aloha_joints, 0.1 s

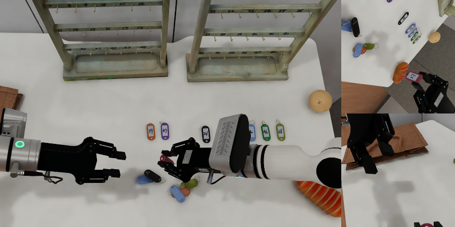R joints 28 77 -132 -102 99 36 -40, 307 -20 194, 17 78 -61, 94 -32 -15, 21. L joints -23 -75 124 75 -141 -66 -29, 283 76 259, -3 -92 -38, 66 -31 68, 36. Camera 151 3 866, 36 -5 -93, -2 -100 4
[-0.410, -1.315, 2.156, 1.306, -2.461, -1.160, -0.510, 0.58, 0.494, 1.338, -2.297, -1.773, 1.732, 0.634, -0.704, 0.33]

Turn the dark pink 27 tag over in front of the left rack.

[-0.415, -1.325, 2.189, 1.286, -2.538, -1.165, -0.576, 0.59, 0.336, 1.396, -2.187, -1.748, 1.908, 0.694, -1.066, 0.25]
